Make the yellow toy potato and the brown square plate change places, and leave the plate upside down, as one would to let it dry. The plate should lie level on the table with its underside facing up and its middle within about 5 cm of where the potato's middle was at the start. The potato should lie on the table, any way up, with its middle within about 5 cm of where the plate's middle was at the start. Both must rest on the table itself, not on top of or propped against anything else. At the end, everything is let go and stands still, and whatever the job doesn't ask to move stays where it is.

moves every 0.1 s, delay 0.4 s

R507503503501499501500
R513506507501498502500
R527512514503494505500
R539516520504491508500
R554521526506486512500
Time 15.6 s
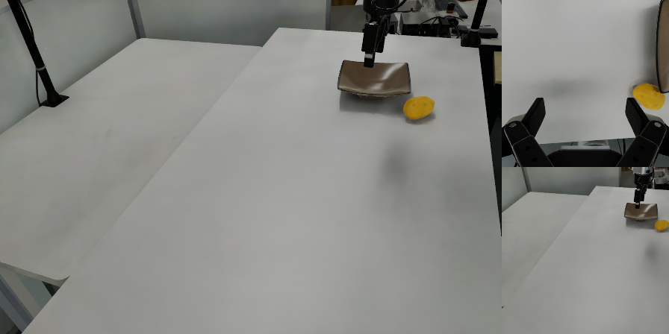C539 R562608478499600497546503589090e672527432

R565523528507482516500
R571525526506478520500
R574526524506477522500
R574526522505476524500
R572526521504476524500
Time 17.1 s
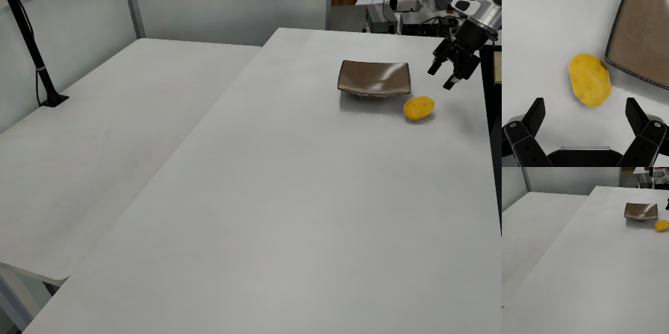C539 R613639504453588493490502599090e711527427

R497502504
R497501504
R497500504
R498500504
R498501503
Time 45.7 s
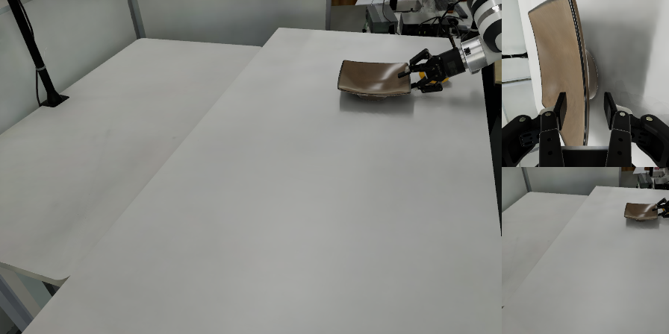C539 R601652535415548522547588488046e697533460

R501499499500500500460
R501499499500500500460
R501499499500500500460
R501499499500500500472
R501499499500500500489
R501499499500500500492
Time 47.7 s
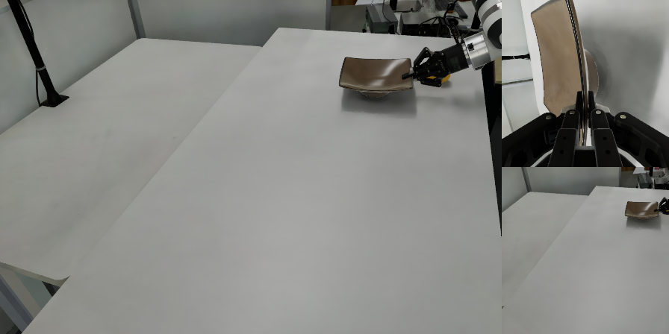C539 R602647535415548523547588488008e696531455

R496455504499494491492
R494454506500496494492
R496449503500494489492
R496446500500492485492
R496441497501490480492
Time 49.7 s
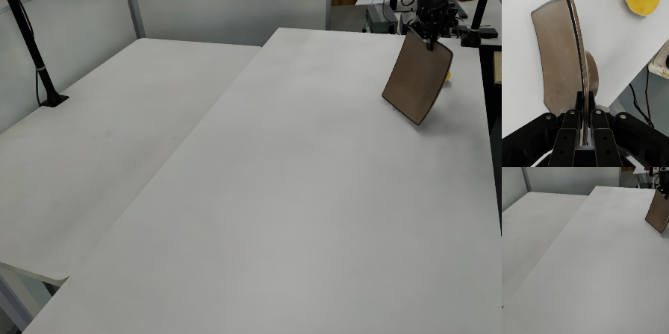C539 R611617515518598498595483525008e684525435

R492470501520485477492
R492475500520485477492
R491483500520485480492
R492489500518487483492
R493495501517488487492
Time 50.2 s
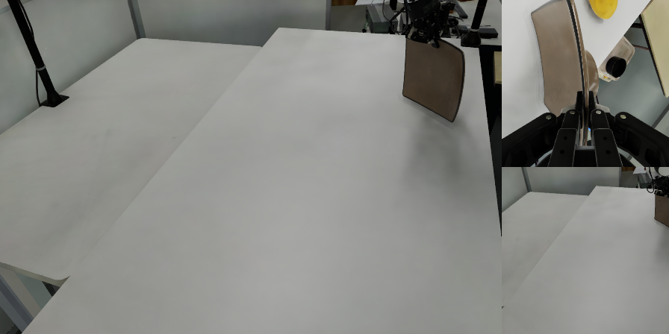C539 R613613510554582518573443537008e673527435

R493497503515490490492
R492497505513491494492
R492498506510493497492
R492497506508494500492
R491497507506495502492
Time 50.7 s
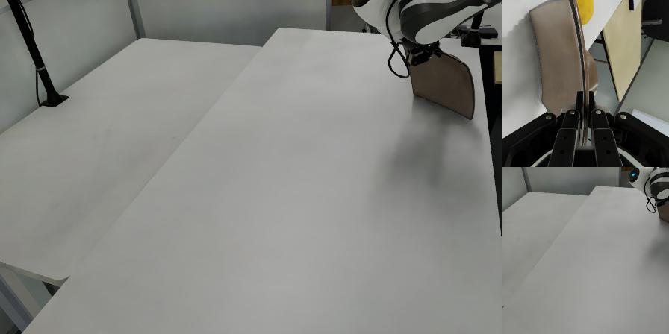C539 R613618507571559539548419535008e663529434

R491497506504496503492
R490496506504497504492
R490496506503497505492
R490495505503497505492
R489495505502497506492
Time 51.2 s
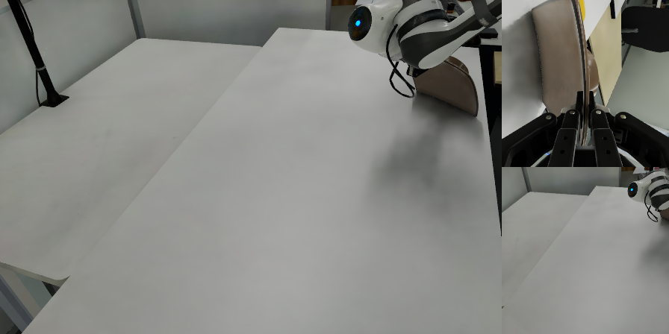C539 R613621507574549547538413531008e659531434

R489495505502497506492
R489495505502497506492
R489495505502497506492
R489495505502497506492
R489495505502497506492
R485494502503497508540
R481493500503496509540
R476497496504496510540
R471499492504496511540
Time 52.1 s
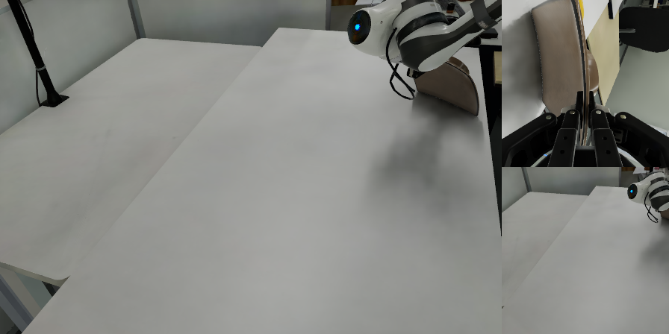C539 R614621507574547548537412530008e658531434

R470501491504497511540
R470504491503497510540
R472506493502498509529
R473508494502498508515
R469512493502498508500
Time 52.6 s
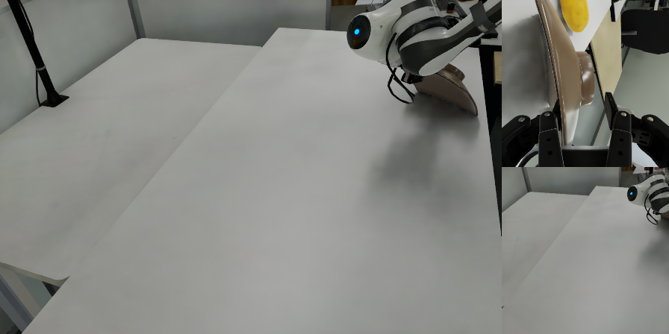C539 R612624506573548549538412529048e657531434

R466516492502498508500
R463520491501498508500
R462522491501498508500
R463521493502499507500
R464519494502499507500
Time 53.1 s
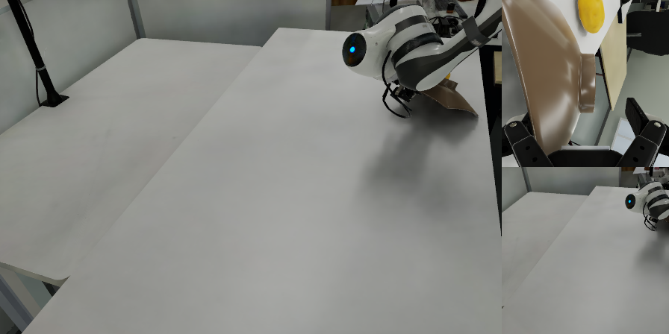C539 R608633503571549551539413529090e652534433

R465515496502499508500
R467511498502498508500
R469502499502498508500
R470495500502498508500
R500500500500500500500
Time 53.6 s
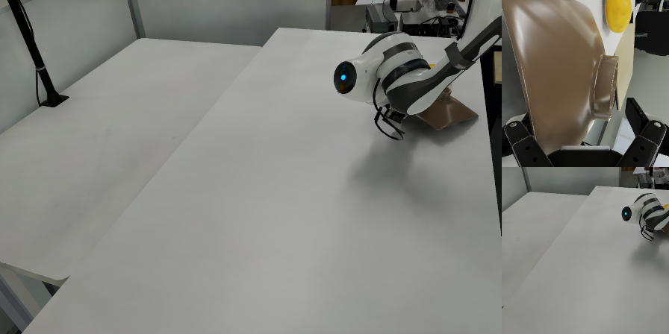C539 R604647499571548550539413529090e643539433

R500500500500500500500
R494496500
R493495500
R491496500499499503500
R491496500499499503500
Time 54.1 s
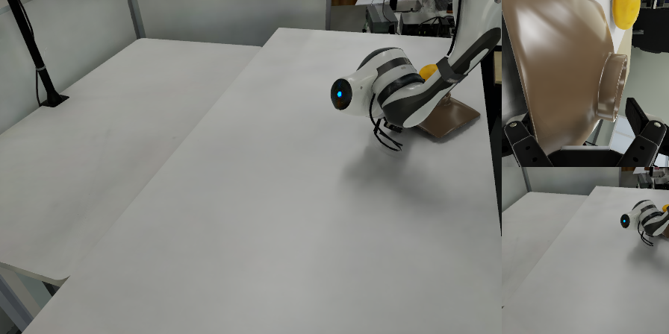C539 R605652498574544550535410527090e638543433

R491496500499499503500
R489496499499497506500
R488496499498495509500
R484496496498494510500
R480496493497494511500
R474495488498494511500
R468494484498494510500
R461494479498495510500
R455494475498495509500
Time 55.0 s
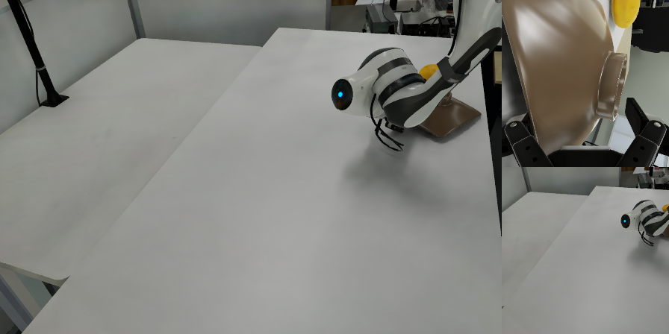C539 R606652498574544550535410527089e639543433

R450486472498496510500
R446478471498496511500
R452457477495496513500
R460436484493495515500
R480423506489494519500
